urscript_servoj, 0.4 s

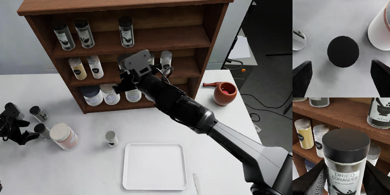R joints 51 98 -91 -37 19 37, 420 40 370, 81 49 -31, 53 -85 3, 43. L joints 45 108 -77 -31 60 98, 359 475 111, 35 -35 -87, -71 -71 0, 74. Camera 9 -3 778, 58 -2 -81, -6 -100 -2
servoj([0.8826, 1.7191, -1.5827, -0.6383, 0.3392, 0.6423]) # right
rq_move(146) # right
servoj([0.7936, 1.8867, -1.3510, -0.5465, 1.0429, 1.7094]) # left
rq_move(67) # left

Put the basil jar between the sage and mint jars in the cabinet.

servoj([0.8895, 1.7127, -1.7398, -0.8811, 0.5875, 0.8921]) # right
rq_move(255) # right
rq_move(65) # left
